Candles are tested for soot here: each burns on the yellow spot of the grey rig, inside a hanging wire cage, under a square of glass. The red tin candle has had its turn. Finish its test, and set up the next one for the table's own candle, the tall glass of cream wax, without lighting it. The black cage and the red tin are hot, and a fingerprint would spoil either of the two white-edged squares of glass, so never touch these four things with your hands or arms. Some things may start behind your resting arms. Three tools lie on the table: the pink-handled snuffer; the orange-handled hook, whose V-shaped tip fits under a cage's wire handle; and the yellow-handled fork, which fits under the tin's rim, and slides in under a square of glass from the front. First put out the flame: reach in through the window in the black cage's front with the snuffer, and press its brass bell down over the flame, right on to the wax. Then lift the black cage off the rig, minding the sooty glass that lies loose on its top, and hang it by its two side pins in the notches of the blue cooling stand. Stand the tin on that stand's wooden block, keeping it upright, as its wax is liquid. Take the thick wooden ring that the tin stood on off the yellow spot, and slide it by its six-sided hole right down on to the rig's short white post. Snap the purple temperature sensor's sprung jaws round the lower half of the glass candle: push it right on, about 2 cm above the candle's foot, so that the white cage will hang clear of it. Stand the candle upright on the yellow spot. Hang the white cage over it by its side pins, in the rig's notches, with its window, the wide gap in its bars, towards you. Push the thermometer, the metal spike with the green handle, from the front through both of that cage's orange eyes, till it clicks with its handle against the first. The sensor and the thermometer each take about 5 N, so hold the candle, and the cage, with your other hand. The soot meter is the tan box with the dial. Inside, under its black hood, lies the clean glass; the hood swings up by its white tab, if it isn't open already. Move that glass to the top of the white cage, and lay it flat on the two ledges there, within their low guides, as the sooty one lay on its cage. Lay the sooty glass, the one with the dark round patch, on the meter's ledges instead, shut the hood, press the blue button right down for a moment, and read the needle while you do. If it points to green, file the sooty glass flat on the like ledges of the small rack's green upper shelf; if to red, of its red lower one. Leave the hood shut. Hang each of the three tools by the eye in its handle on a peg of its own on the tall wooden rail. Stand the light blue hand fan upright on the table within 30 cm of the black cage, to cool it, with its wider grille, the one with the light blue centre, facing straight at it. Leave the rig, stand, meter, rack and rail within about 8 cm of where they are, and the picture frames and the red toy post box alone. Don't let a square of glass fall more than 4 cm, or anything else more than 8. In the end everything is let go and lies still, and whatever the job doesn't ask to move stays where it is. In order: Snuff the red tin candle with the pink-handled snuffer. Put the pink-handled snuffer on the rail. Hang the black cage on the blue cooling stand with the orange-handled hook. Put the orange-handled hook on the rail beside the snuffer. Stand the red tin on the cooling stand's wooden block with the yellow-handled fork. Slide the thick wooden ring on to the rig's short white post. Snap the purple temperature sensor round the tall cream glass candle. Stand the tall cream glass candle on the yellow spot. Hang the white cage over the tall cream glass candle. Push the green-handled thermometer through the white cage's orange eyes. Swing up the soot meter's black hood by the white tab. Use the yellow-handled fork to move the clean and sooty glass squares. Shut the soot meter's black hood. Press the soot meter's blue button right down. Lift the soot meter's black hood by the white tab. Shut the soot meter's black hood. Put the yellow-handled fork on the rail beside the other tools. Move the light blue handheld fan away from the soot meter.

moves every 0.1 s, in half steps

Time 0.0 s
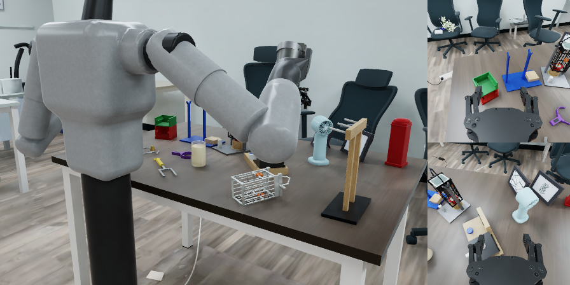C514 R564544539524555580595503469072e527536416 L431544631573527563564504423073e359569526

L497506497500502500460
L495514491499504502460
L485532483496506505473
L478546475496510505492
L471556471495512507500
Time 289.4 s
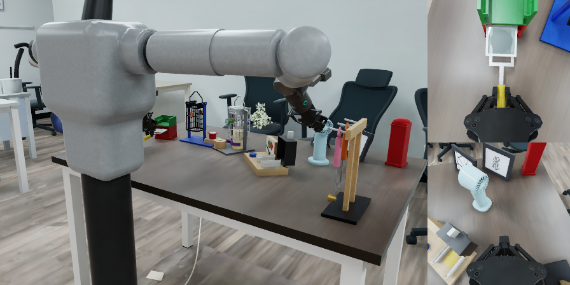C514 R584562528551565555573501431000e538501415 L433592629515588545595500469014e349507582

L515500537
L515500537
L510500522
L510500517
L511500520
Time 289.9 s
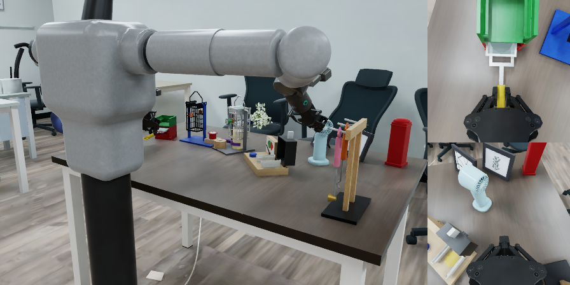C514 R584562528551565555573501431000e538501415 L435592636515588545595500469014e353508584

L510498522e513514505
L507498514e508516501
L505504509
L507504509
L508502512
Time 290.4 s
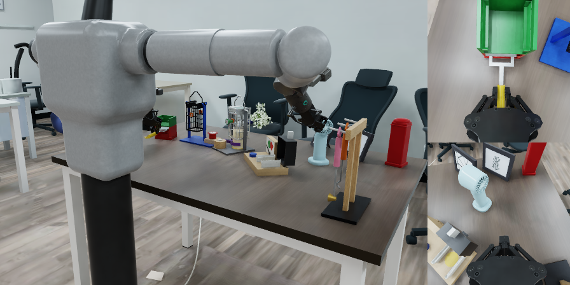C514 R584562528551565555573501431000e538501415 L437592640515588545595500469014e355509584

L507500509
L505500509
L507500509
L507500505
L506498502e504510500
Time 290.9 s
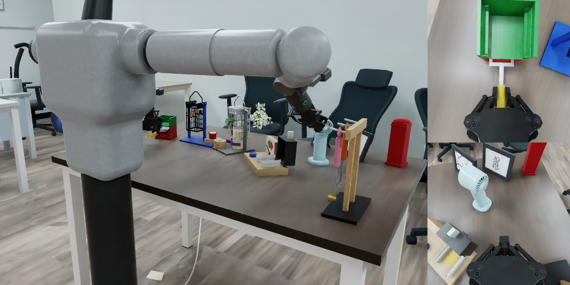C514 R584562528551565555573501431000e538501415 L437592642515588545595500469014e356510585

L504498500e503510499
hold
hold
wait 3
L503502499499500502490
hold
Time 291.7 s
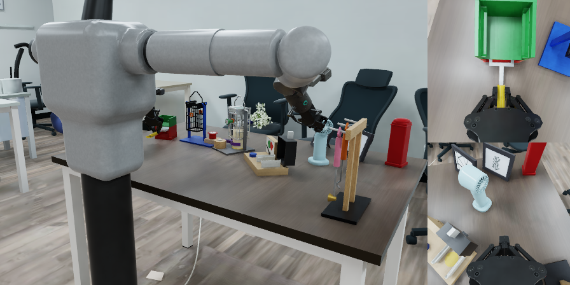C514 R584562528551565555573501431000e538501415 L438592642514588545595501469014e356511585

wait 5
L500502500
hold
L501506498
L501508498
L498512499
L498514499
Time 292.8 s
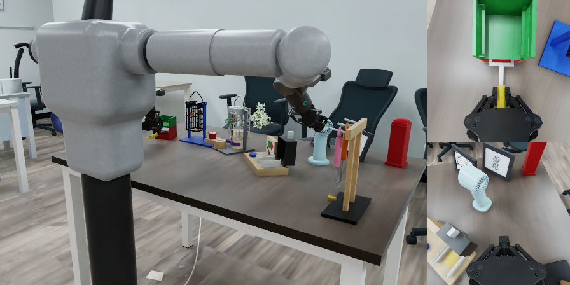C514 R584562528551565555573501431000e538501415 L438593642514588545595501469014e357511585

L498514499e499516497
L500512500e499518497
L501512498
L501510498
L500506500
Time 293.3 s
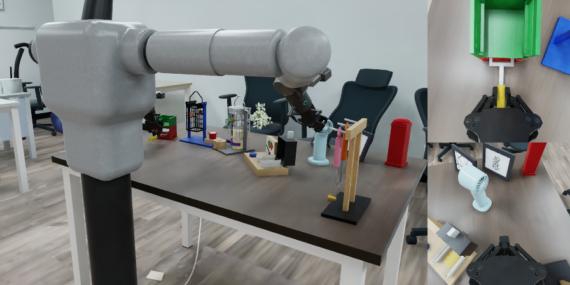C514 R584562528551565555573501431000e538501415 L438596642514588545595501469014e357514585

L500504500
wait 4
R499500508 L499502497
R496500516497498501500 L497502492
R491502533494498504500 L494502482
R486500548493498506500 L489502474
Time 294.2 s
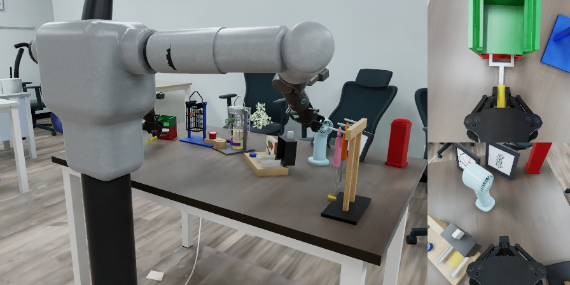C514 R582562533549568554573502432000e541499421 L438596639514588545595500469014e356514584

R483496562491496505500 L488502467
R483498567491496505500 L485502463
R486500555492496503500 L487500469
R489506547492498503500 L488500467
R490512544493498506500 L487500464
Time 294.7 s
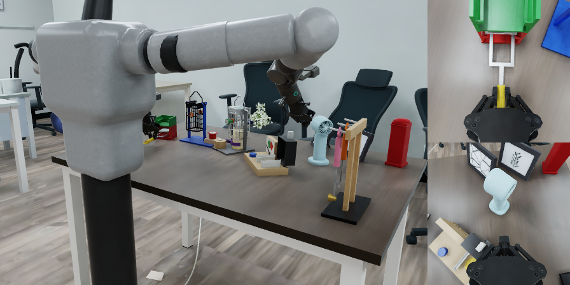C514 R577562548544574551575501434000e547492437 L435596631514588545595500469014e352513582

R490510539494498504500e509500545 L488502467
R493516527e507508535 L488502471
R493520521497500503500 L490502476
R496520514 L491502479
R498512510 L493500486
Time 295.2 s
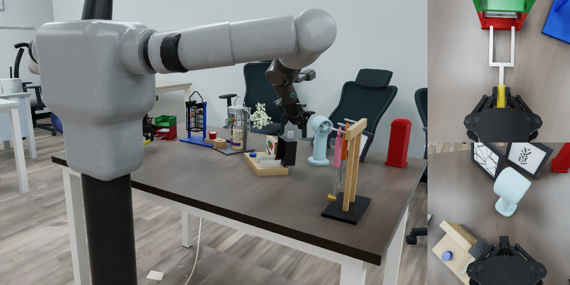C514 R576566554542576549576500435000e548492445 L433596625515588545595500469014e349513581

R498514506 L494500489
R498514504 L493500491
R499516502 L494502489
R500516500 L495502491
R501516498 L496502494
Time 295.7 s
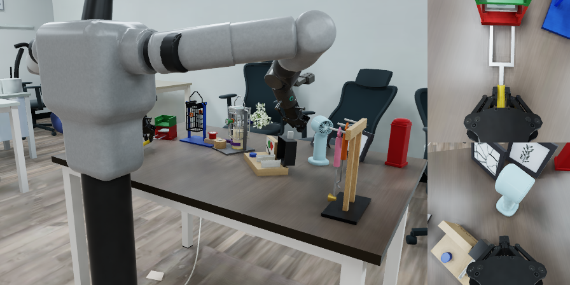C514 R576569555542576549576500435000e548493447 L433596623515588545595500469014e348513580

R501514498 L496500498
R500510500 L496500498
R500504500
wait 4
R496502498
R492502499
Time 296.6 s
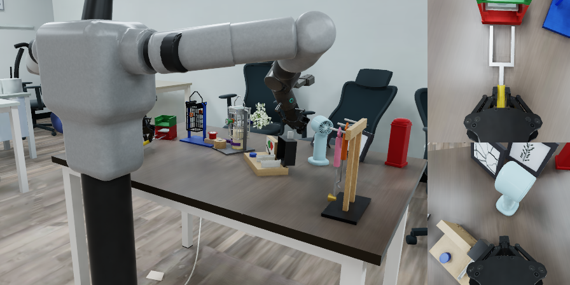C514 R575570555542576549576500435000e548493447 L432596623514588545595500469014e347513580

R484500497
R478498495
R466494492
R457490493500498500500
R441492490
